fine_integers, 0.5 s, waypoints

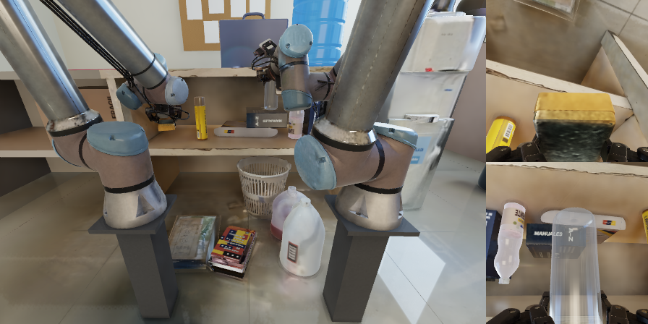R 403 -87 313, 95 9 -31, -9 100 0, 53. L 453 370 141, 61 21 -77, -32 95 0, 60. Camera -461 3 333, 92 3 -38, 2 -100 -1
40320,-8679,31289,-845,18863,674,5340,45260,37008,14086,-4030,24171,1466,5993

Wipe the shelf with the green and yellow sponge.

40268,-8108,27534,-840,18867,680,1364,42497,35717,17211,-3120,24297,1144,1908
